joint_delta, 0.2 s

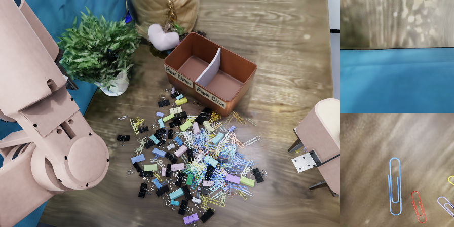R joints -29 95 30 -59 49 98 -68, 442 -93 24, 0 0 -100, 87 50 0, 82. L joints -143 -102 -116 98 -137 138 133, 423 412 211, 0 -1 -100, -100 1 0, 82. Camera 267 121 592, 40 18 -90, 21 -97 -11

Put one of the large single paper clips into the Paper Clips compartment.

R498501498500500499487500
